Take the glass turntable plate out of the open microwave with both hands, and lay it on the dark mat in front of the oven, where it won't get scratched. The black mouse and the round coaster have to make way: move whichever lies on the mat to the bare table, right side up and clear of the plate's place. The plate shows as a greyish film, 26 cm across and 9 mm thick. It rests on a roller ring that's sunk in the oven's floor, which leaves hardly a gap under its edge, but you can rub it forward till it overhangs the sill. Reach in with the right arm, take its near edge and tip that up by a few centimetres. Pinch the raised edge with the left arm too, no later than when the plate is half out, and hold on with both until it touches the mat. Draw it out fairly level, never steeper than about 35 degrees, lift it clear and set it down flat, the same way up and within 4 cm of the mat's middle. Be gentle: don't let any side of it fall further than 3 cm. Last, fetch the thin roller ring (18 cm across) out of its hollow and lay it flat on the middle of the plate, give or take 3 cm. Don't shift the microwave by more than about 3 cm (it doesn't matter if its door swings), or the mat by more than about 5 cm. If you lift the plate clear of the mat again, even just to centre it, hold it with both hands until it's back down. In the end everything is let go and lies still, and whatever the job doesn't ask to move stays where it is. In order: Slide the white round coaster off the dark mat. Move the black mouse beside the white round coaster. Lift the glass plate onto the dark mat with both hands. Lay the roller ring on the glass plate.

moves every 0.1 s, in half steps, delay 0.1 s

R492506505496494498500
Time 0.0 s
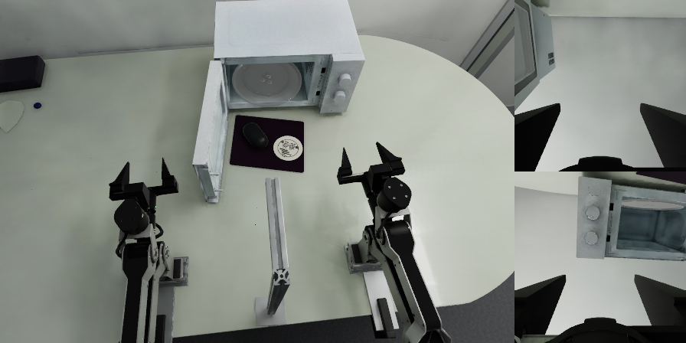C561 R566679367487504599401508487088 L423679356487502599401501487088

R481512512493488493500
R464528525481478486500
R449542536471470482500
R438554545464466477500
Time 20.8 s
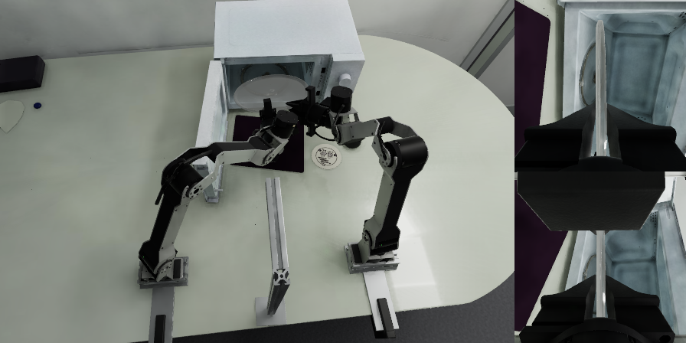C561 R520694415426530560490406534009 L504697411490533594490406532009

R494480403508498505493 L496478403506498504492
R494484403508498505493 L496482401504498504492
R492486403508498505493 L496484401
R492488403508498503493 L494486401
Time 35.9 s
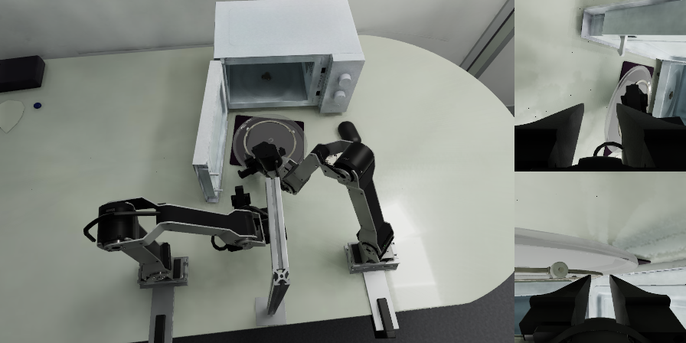C561 R489723389451550571417497445023 L485710339490566574489425565036

R538434475
R557418465
R578408454
R588402451
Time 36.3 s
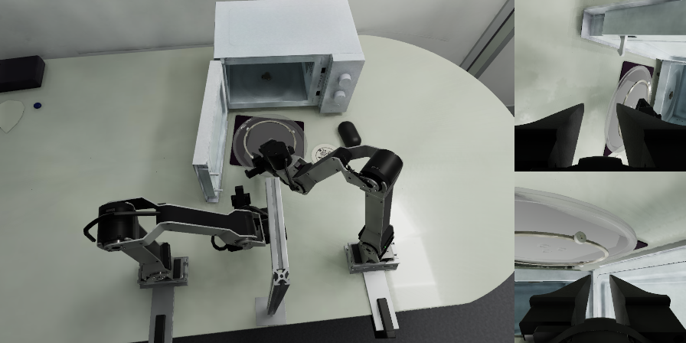C561 R497713384452552571416497445023 L485710339490566574489425565036

R580414459
R563426469504500504500
R535454485
R514476495
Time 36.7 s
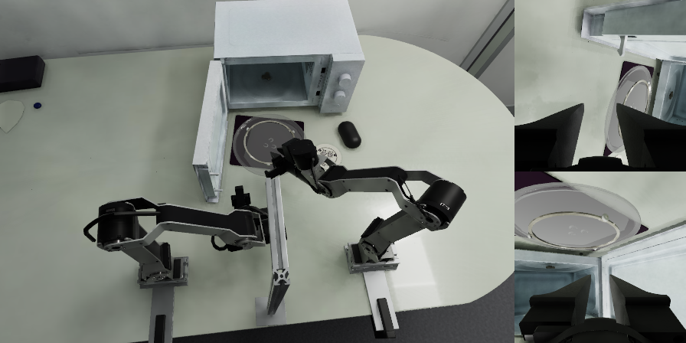C561 R510700377451551571417497445023 L485710339490566574489425565036

R504492500
R502502498
R502504498
R502504498
hold
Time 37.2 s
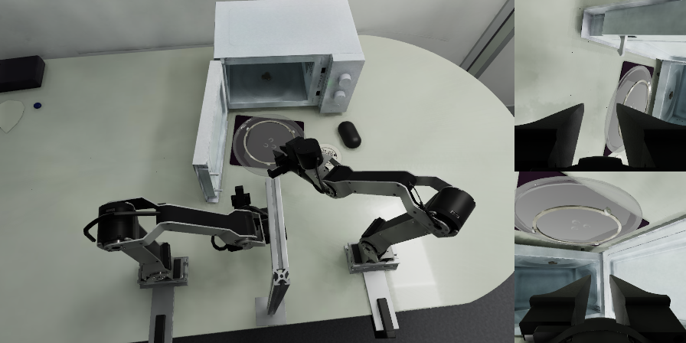C561 R511698376451550571417497445023 L485710339490566574489425565036

hold
hold
hold
hold
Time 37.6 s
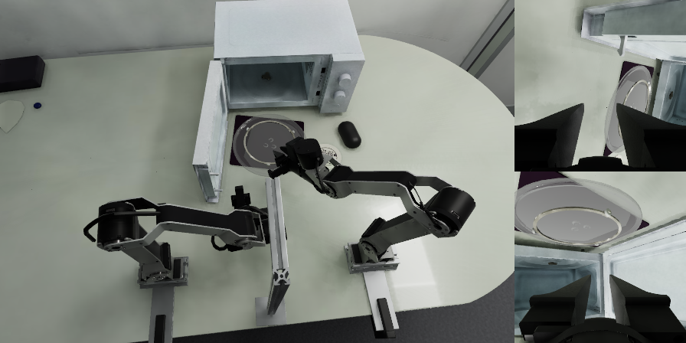C561 R511699376451550571417497445023 L485710339490566574489425565036

hold
hold
hold
hold
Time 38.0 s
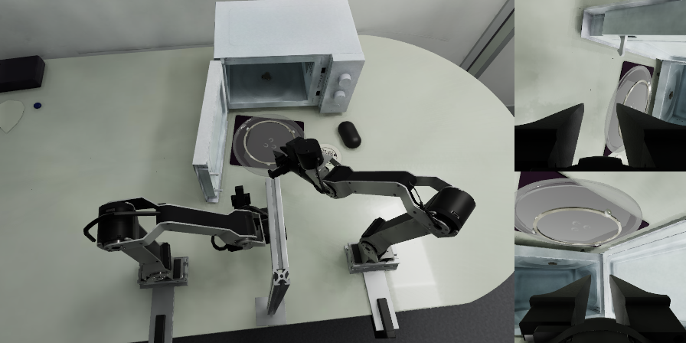C561 R511699376451550571417497445023 L485710339490566574489425565036

hold
hold
hold
hold
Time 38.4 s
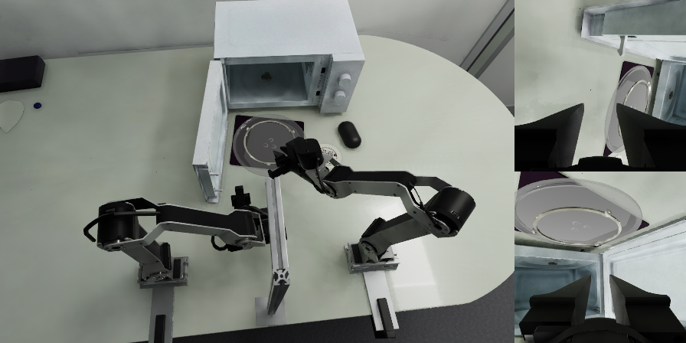C561 R511699376451550571417497445023 L485710339490566574489425565036

done
